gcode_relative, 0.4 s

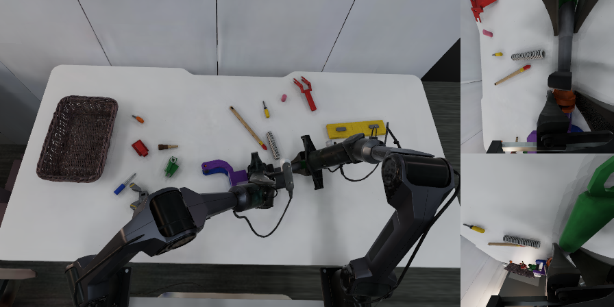R 338 -218 28, 10 55 -83, -94 -22 -25, 22. L 307 -100 34, 52 -8 -85, -85 -19 -50, 42. Camera -9 15 903, 41 -3 -91, -1 -100 3

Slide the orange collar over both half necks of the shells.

T1 G91 G1 X0.0 Y-0.3 Z0.3 A-0.1 B0.0 C0.2 S0.0
T2 G91 G1 X0.6 Y-1.0 Z0.3 A0.0 B0.0 C0.0 S0.0
